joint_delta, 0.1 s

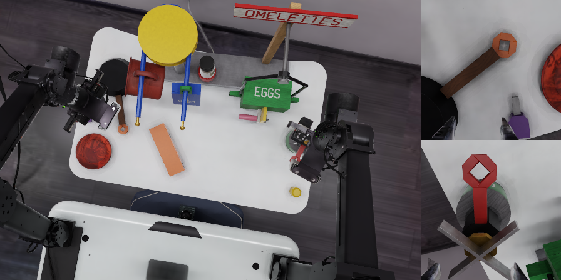R joints 0 103 81 -65 1 -161, 345 -312 154, 3 -2 -100, 33 94 0, 53. L joints -1 111 77 -57 14 110, 346 256 98, -6 -24 -97, -93 36 -3, 35. Camera 262 -67 999, 5 1 -100, 16 -99 0

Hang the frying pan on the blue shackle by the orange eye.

R500500500500500500499 L443520490548422697501
